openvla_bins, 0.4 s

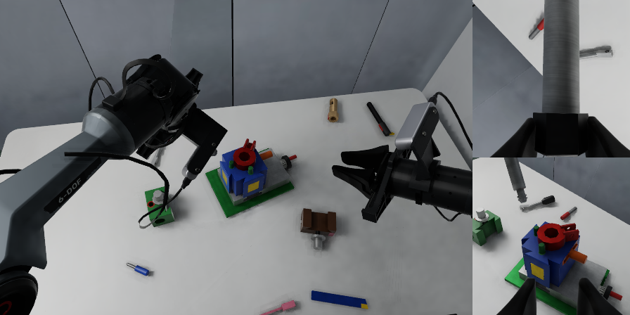R 178 12 538, -74 -19 64, 57 -69 45, 26. L -116 -67 600, -15 4 99, -53 84 -12, 32. Camera 710, 0 -55 -83

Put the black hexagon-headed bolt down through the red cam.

128 128 128 128 128 128 66 155 120 123 146 118 182 0
